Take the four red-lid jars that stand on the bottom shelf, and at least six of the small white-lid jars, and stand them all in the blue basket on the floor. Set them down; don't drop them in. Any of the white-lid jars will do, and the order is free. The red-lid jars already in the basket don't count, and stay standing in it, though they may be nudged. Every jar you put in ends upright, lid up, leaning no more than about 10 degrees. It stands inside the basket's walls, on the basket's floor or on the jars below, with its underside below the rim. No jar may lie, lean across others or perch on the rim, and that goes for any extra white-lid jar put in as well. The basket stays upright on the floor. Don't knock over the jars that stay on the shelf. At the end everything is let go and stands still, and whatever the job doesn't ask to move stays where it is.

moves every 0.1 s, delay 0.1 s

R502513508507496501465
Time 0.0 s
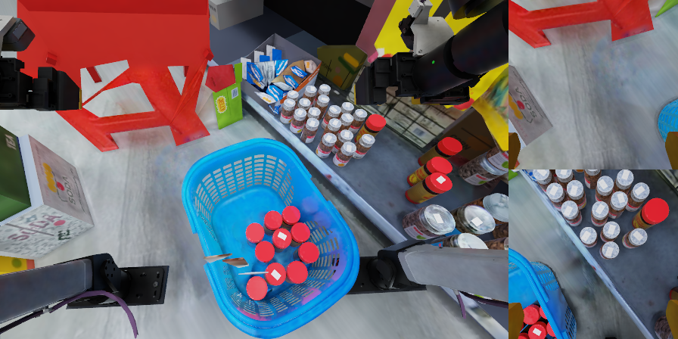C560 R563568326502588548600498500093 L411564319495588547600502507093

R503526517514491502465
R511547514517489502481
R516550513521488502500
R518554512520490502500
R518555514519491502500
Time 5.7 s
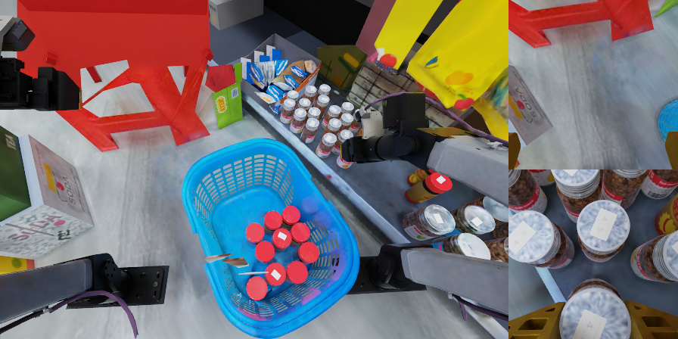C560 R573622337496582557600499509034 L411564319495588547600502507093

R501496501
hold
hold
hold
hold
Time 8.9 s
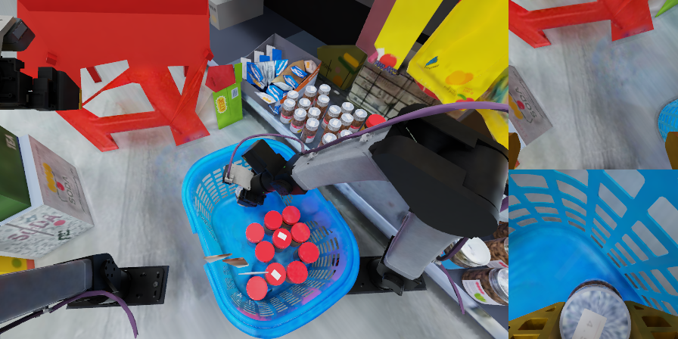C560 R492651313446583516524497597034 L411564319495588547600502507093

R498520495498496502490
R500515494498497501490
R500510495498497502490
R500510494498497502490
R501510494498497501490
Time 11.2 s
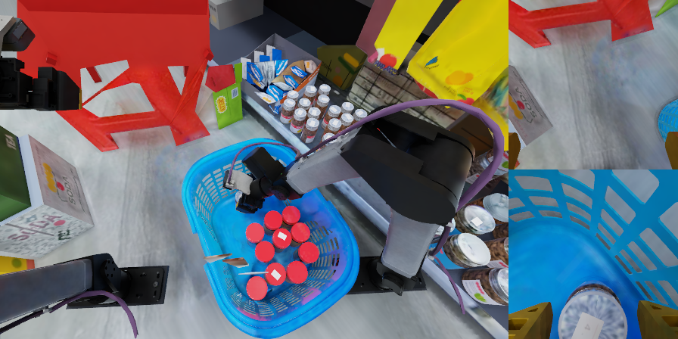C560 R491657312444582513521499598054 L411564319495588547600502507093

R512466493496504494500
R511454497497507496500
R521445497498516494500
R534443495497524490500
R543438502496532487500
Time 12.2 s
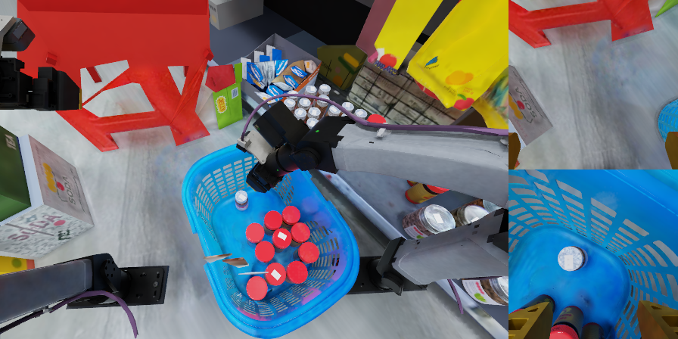C560 R507618318465589529566501575054 L411564319495588547600502507093

R558458528493537489500
R561466532493538490500
R565477535491538490500
R565486536489539490500
R565492537488538491500
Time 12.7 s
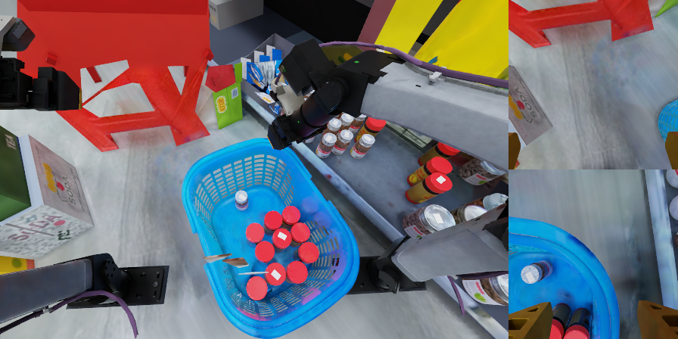C560 R526605337484593534592502538054 L411564319495588547600502507093

R564493538488538492500
R556494538491534494500
R549496537493530495500
R534508526495520496500
R522518519497513496500
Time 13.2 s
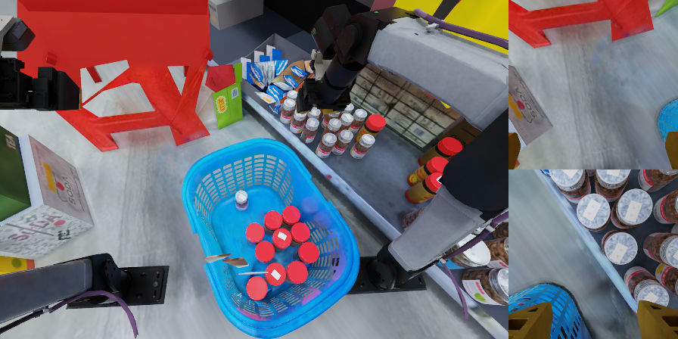C560 R545605357498595530600503499054 L411564319495588547600502507093

R514523505496507495500
R510523501497505495500
R509517497497504495500
R509510497498504495500
R508504498499504495500
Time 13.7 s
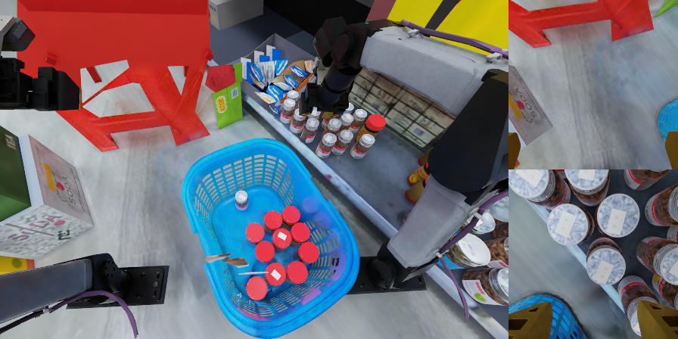C560 R546612359499597526600502496054 L411564319495588547600502507093

R508502498499504495500
R509502497499503495500
R509502496498503495500
R508503496498503496500
R506502495498502497500
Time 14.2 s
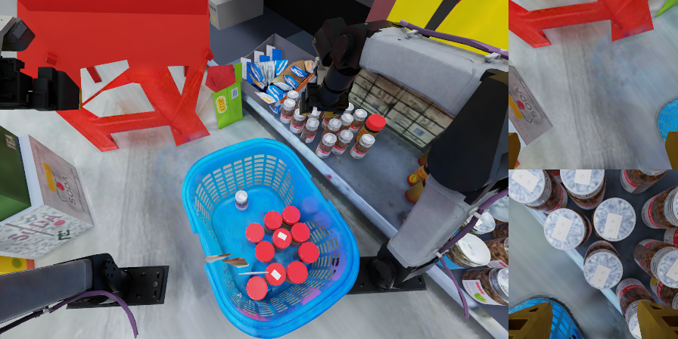C560 R547612359502596527600500494054 L411564319495588547600502507093

R504502495498501498500
R503502495498501498500
R502502495
R501501496
R500501497
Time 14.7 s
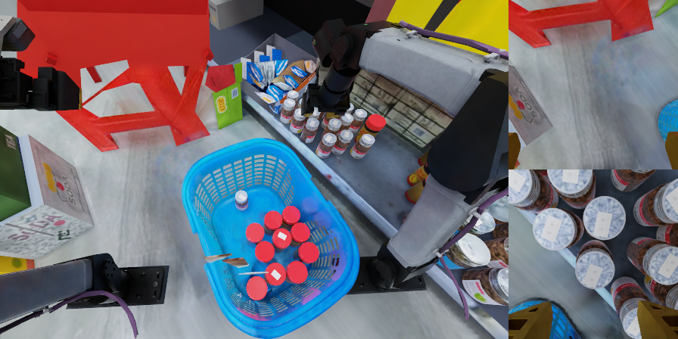C560 R549613359504596527600498492054 L411564319495588547600502507093

hold
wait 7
R498508506502499501500
R497518511503499502500
R498525513503499502500
R497527517504499502500
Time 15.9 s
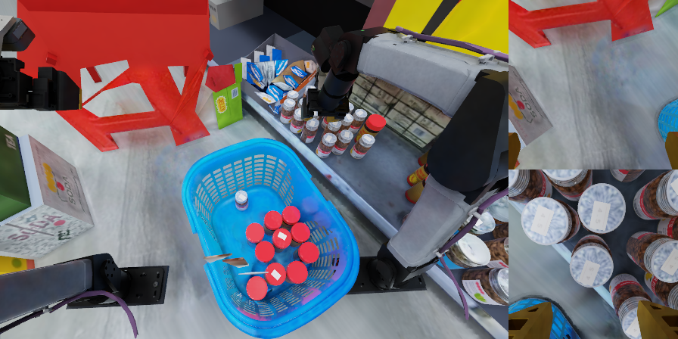C560 R549618357505597524600497492054 L411564319495588547600502507093

R497525517504499502500
R498523517504499502500
R499519515503499502500
R499517513502499501500
R499511511502499502500
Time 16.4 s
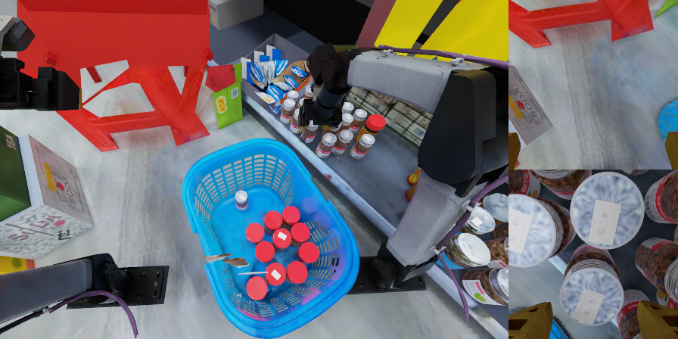C560 R549627359506597523600496491054 L411564319495588547600502507093

R498506509503499502500
R498503509503499502500
R498501509503499502500
R498500509503499502500
R498500509503499502500
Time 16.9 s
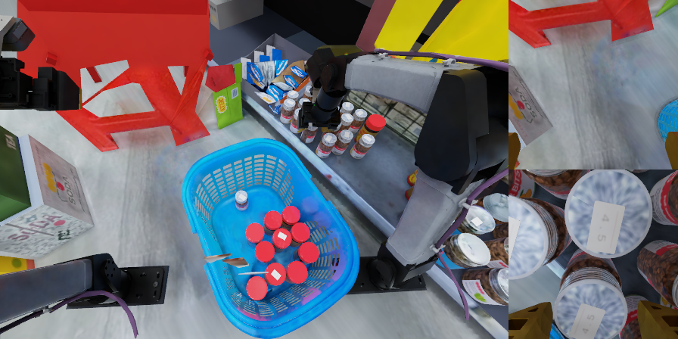C560 R549628360506597523600496491054 L411564319495588547600502507093

R498500508503499502500
R498501506
R499501503
hold
hold
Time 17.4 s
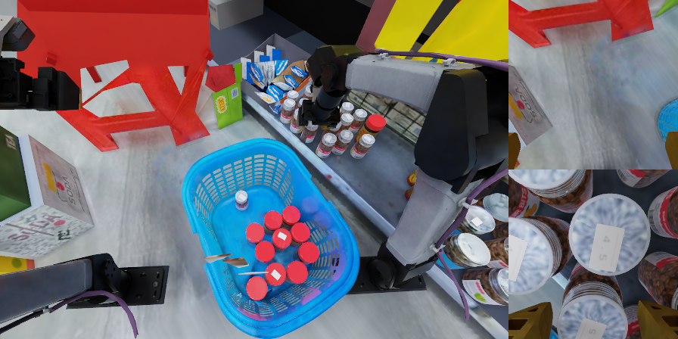C560 R549628362505596526600498492054 L411564319495588547600502507093

hold
hold
hold
R500501499499500499460
R500500499499500499460
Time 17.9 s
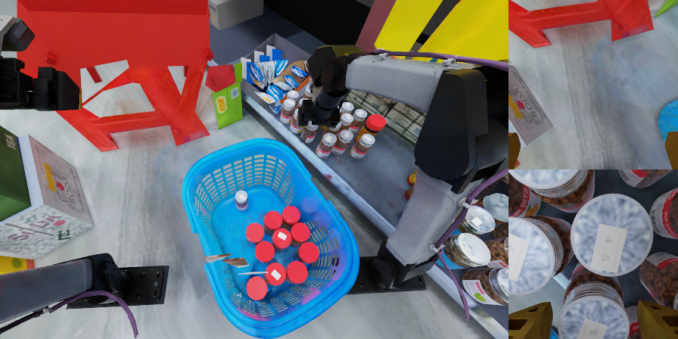C560 R549628362504596526600498492036 L411564319495588547600502507093

R501500498499500499465
R501500497498500499467
R501493492498500499467
R502485488497500499467
R501478488498500499490
R500470489500500500490
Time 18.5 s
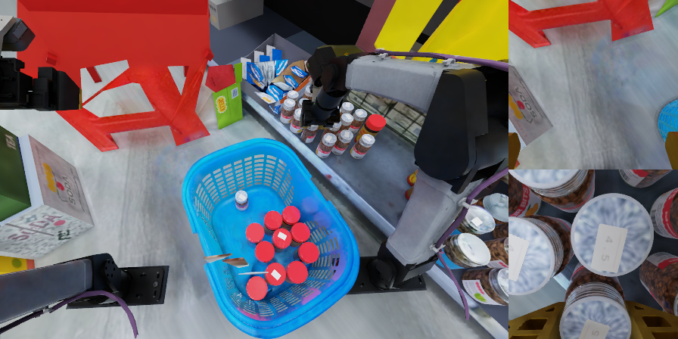C560 R549629362504597526600498492034 L411564319495588547600502507093

R500471490
R499471493
R499471496503500501490
R498471498504500501490
R498471498504500501490
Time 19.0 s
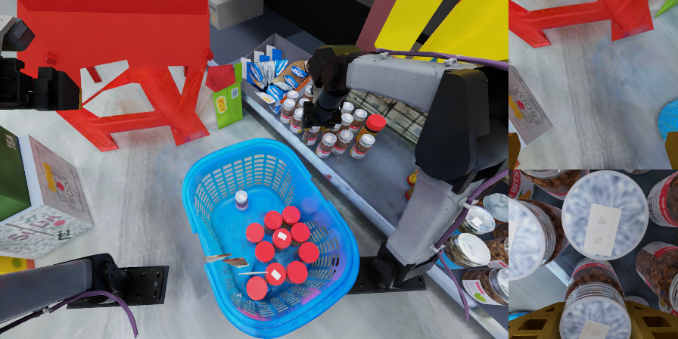C560 R550628359505597523600496492034 L411564319495588547600502507093

R498471498504500501490
R498474500504500501490
R498481503504500501490
R499492503
hold
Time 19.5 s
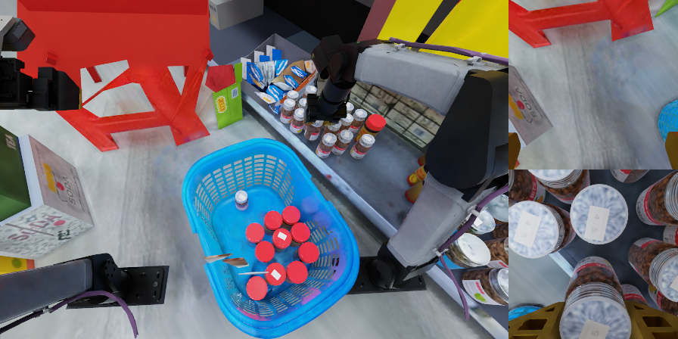C560 R550620359504596526600498492034 L411564319495588547600502507093

R499504500
R499504500
R499504501
R499504501
R499504501
R499504501
R499504500
R499504500
R499504501
R499504501
R499504500
R499503501
R500503501
R500503500
R500503500
R500503500
R500504499
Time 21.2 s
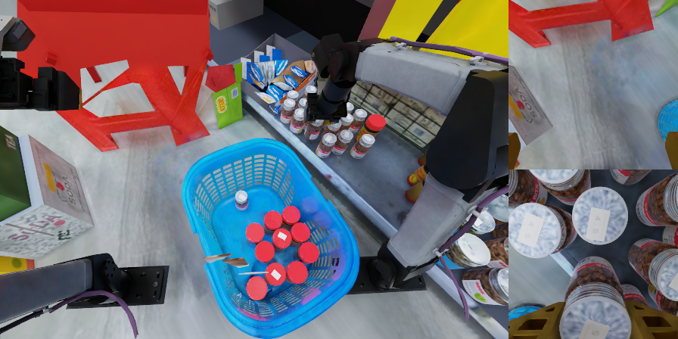C560 R550620359504596526600498492034 L411564319495588547600502507093

R500503499
R500502499
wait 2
R498490491497500499490
R495479483495499498490
R487465474495496498490
R481452470496494498490
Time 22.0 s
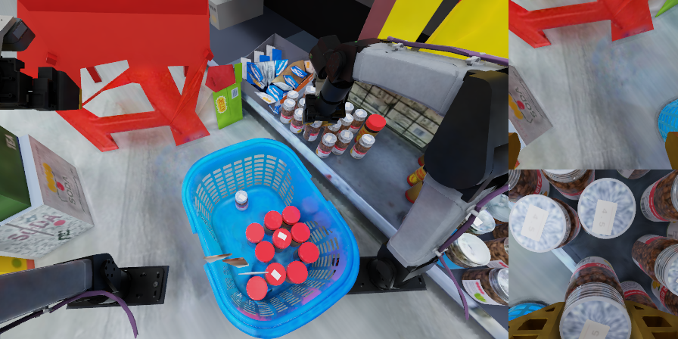C560 R548619356505597522600496494034 L411564319495588547600502507093

R477439462499491499490
R476428454501490500490
R474427447503489501490
R472431445505490502490
R467449441505490502490
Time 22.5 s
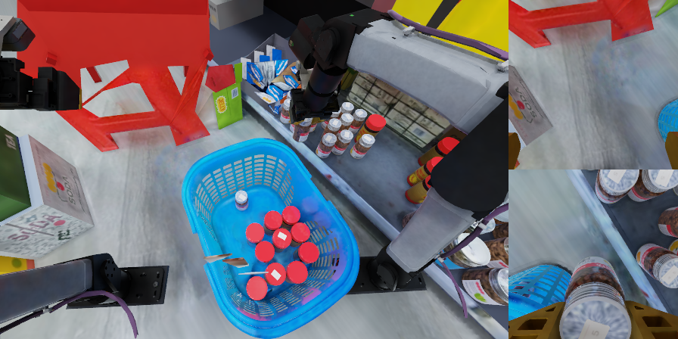C560 R532601342500597524599498511034 L411564319495588547600502507093

R463464440505490502490
R463485445505490503490
R466502450505491503490
R473524459506492504490
R472535468509492506490
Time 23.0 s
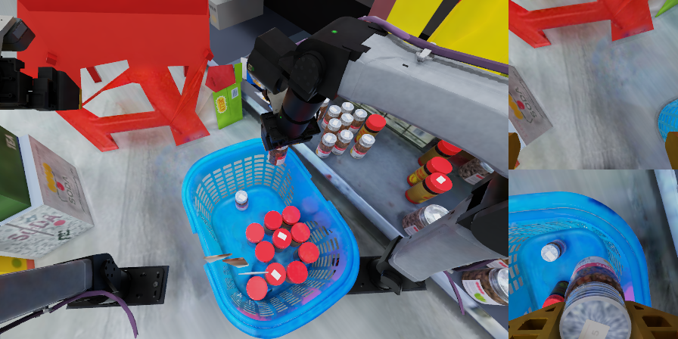C560 R515602317494597522595499531034 L411564319495588547600502507093

R473546482510493507490
R471549497510494508490
R474546508510496508490
R477546511508497506490
R485544505506497504490
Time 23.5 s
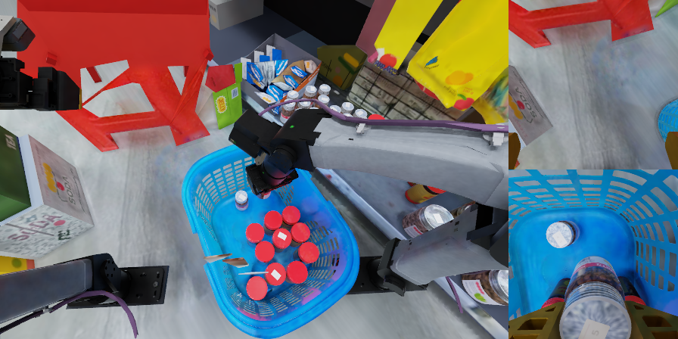C560 R508627308490597523592500540034 L411564319495588547600502507093

R491540500505497503490
R495532498505498503490
R496528500505498503490
R496526502504499502490
R497526503504499502490
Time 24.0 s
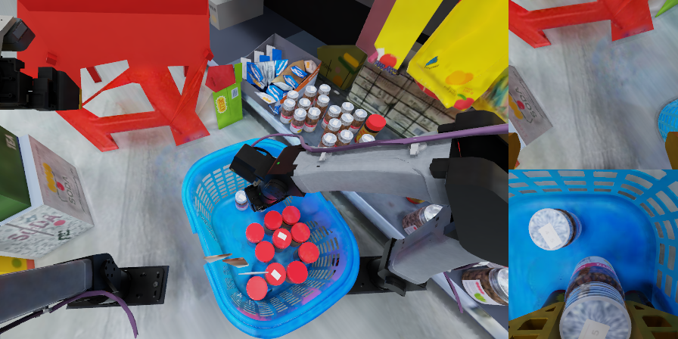C560 R508644305489597523590500543034 L411564319495588547600502507093

R497524504504500501490
R498523504504500501490
R500519504503500500490
R503517504502500499490
R502509504
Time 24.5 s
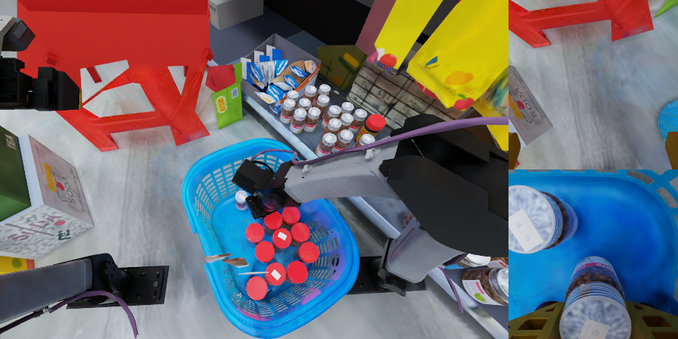C560 R509655303490597522590499544034 L411564319495588547600502507093

R501503505
R501499505
R501498505
R502498504
R503498504
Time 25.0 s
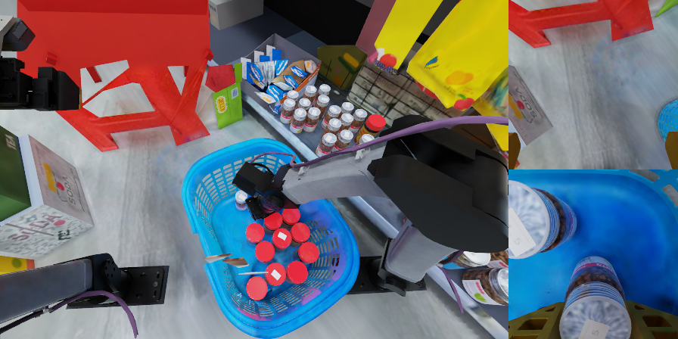C560 R509656303490597522590499544034 L411564319495588547600502507093

R503498504
R502499504
R502499503
R501499502
hold
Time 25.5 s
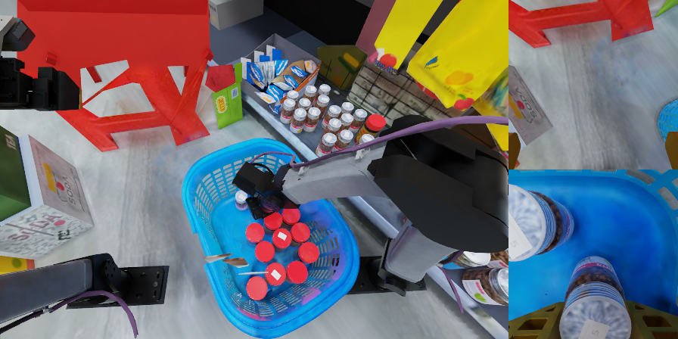C560 R509656304491597524590498544034 L411564319495588547600502507093

hold
hold
R499501500
R499503500
R499503500500500500521
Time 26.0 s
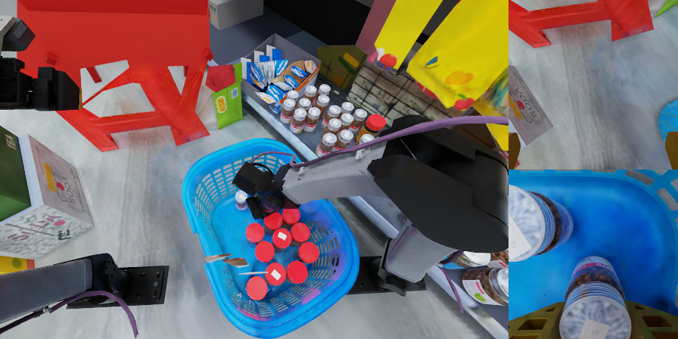C560 R509656304491597524590498544034 L411564319495588547600502507093

R500503500500500500521
R504504498499500498519
R508505495498500496500
R512490493497501495500
R516474490496502493500
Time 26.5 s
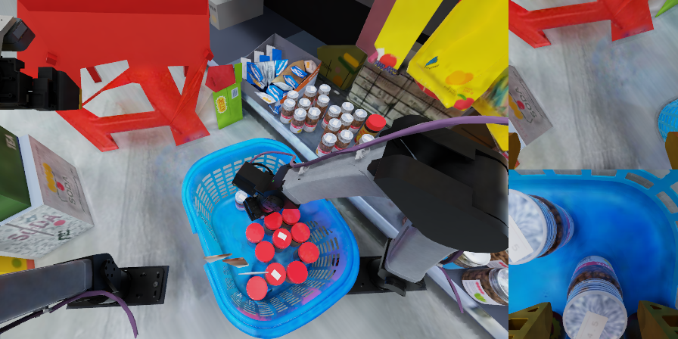C560 R509656305491596525590498544054 L411564319495588547600502507093

R519455492495508493512
R516437497497514494512
R514421506499525496507
R519414509499534495500
R526415513499539496500
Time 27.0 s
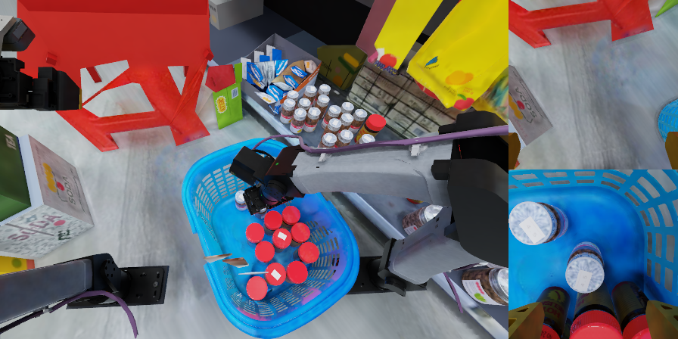C560 R511635306497597524595495530066 L411564319495588547600502507093

R531418516499541496500
R542430521499540497500
R549440525499539498500
R563457531499539498500
R570466535499539499500
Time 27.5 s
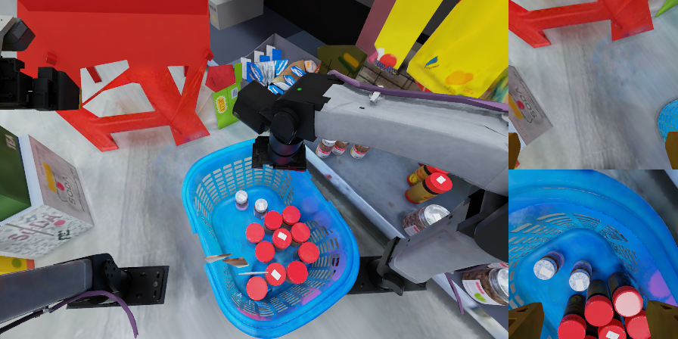C560 R521610320507596525598497483066 L411564319495588547600502507093

R574473538499539499500
R574475539500538500500
R566481539501534501500
R558490538501530501500
R541509529500521500500
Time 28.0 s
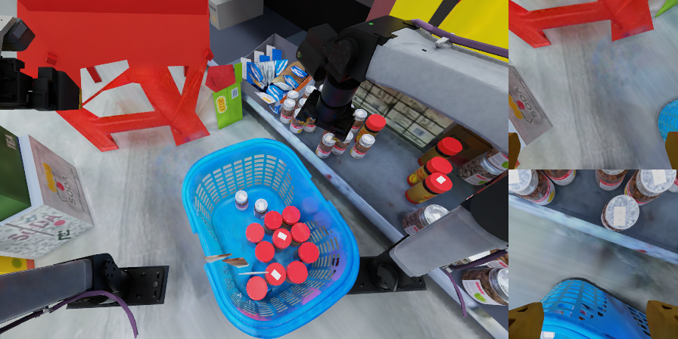C560 R549602340516596523579501439066 L411564319495588547600502507093

R526524521499513500500
R515529509498507499500
R510531502496504499500
R505522500497503499500
R504512501498503500500
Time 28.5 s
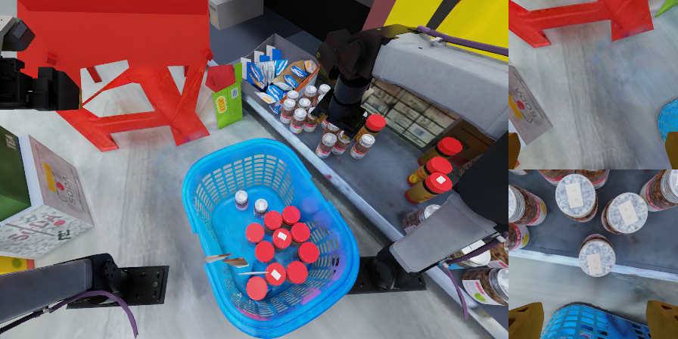C560 R557611344520596518572498431066 L411564319495588547600502507093

R502505501
R502504500
R503504499
R503504499
R502504499
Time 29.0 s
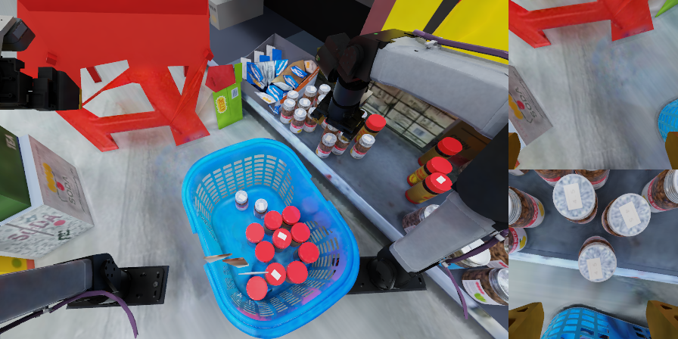C560 R557612344520596518572498431066 L411564319495588547600502507093

R501504499
R500503498
hold
hold
hold
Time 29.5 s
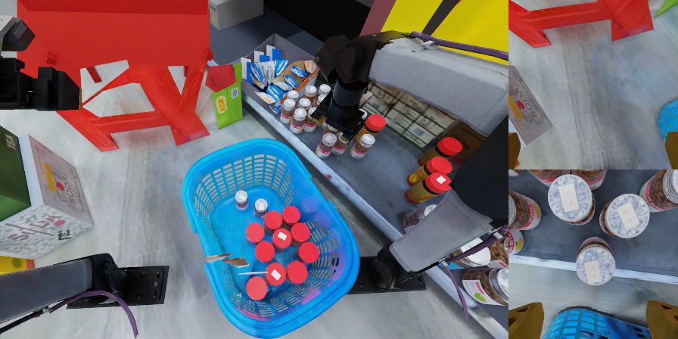C560 R557613344520596517571498430066 L411564319495588547600502507093

R500509505502499501500
R501519511503499501500
R503526511503499501500
R503527512503499501500
R502525510502498501500
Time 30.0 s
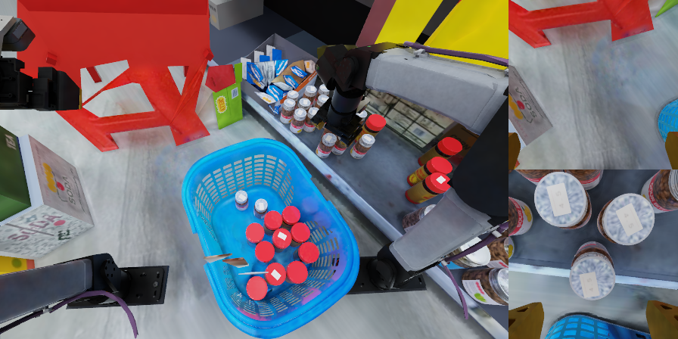C560 R559620345521596516569497428066 L411564319495588547600502507093

R501523510502497501500
R501519507501497500500
R502517504500497500500
R500510503500497500500
R500505503500497500500
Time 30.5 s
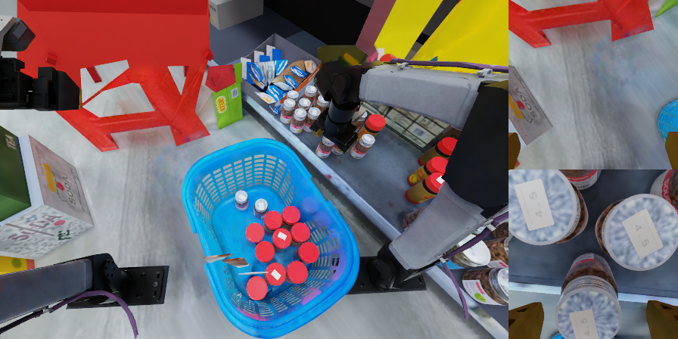C560 R561628346521596516569497428066 L411564319495588547600502507093

R499502503500497500500
R499501503500497500500
R499501502500497500500
R499500502500497500500
R499500502
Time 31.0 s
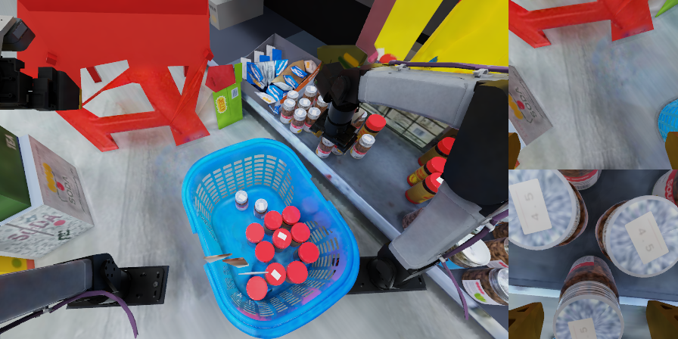C560 R561628346521596516570497428066 L411564319495588547600502507093

hold
hold
hold
hold
hold
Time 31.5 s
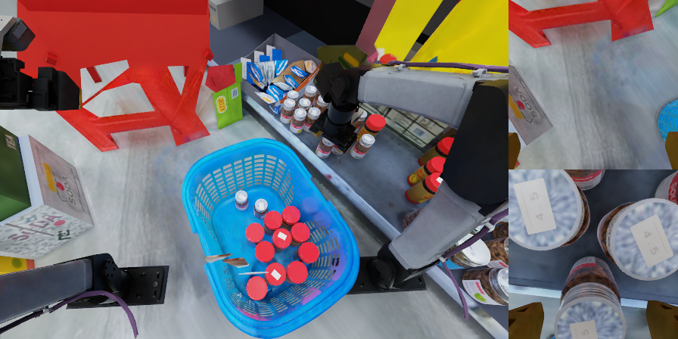C560 R561629346521596516571496430066 L411564319495588547600502507093

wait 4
R499499501500500501460
R499499501500500501460
R499499501501500500460
R500498501501500500466
R500499499500500500466
